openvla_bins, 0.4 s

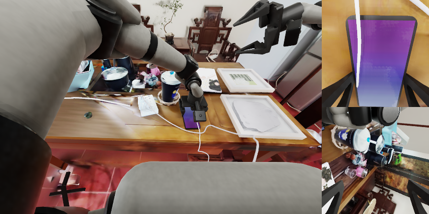R 255 -225 372, -86 21 46, -48 -63 -61, 89. L 140 35 548, -1 69 72, -100 1 -3, 69. Base. Camera 432, 0 -69 -72

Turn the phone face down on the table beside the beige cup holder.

127 128 124 125 124 131 252 120 127 126 125 149 150 81 128 128 128
